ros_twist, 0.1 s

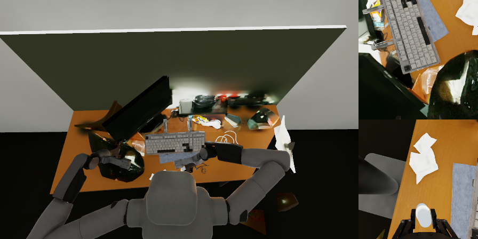R 240 -40 114, -12 47 -87, 97 26 0, 26. L 341 318 233, 52 -31 -80, -77 24 -59, 70. Camera -8 0 1258, 46 -1 -89, -1 -100 1

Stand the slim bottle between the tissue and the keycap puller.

right_twist: {linear: {x: -0.004, y: -0.001, z: -0.018}, angular: {x: 0.00, y: 0.00, z: 0.00}}
right_gripper: {position: 0.015}
left_twist: {linear: {x: 0.000, y: 0.000, z: 0.000}, angular: {x: 0.00, y: 0.00, z: 0.00}}
left_gripper: {position: 0.070}
